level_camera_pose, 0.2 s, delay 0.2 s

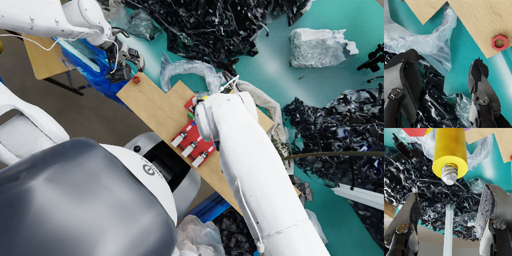R 52 606 126, -3 96 29, -96 5 -27, 62. L -210 747 291, 38 89 -25, -93 36 -12, 49. Camera 985, 0 100 8, 100 0 0
R513652281497596529404505473062 L448687323538589475407536488049

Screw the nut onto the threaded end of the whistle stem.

R513652281497596529404505473063 L444700329523596485403521486049
